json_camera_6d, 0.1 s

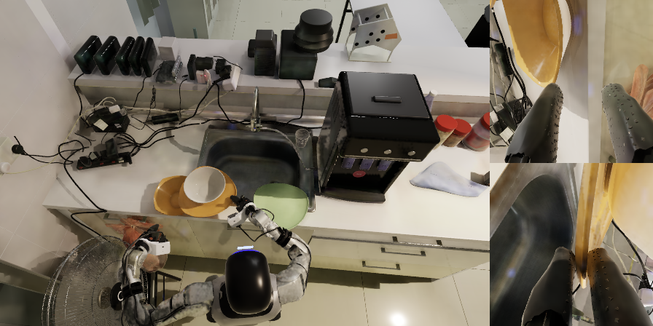R -49 146 1145, -63 -36 69, -34 -67 -66, 6. L -346 265 1091, 17 -33 93, -8 93 35, 28. Camera 1133, -2 -56 -83
{"right": {"position": [-0.049, 0.146, 1.145], "rotation": [-0.693, 0.655, -0.300, -0.343, -0.666, -0.662], "gripper": 0.006}, "left": {"position": [-0.346, 0.265, 1.091], "rotation": [0.983, 0.131, -0.132, -0.077, 0.934, 0.350], "gripper": 0.028}}

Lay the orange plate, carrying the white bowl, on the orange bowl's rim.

{"right": {"position": [-0.092, 0.141, 1.144], "rotation": [-0.671, 0.683, -0.288, -0.358, -0.639, -0.680], "gripper": 0.000}, "left": {"position": [-0.346, 0.265, 1.091], "rotation": [0.983, 0.131, -0.132, -0.077, 0.933, 0.351], "gripper": 0.028}}
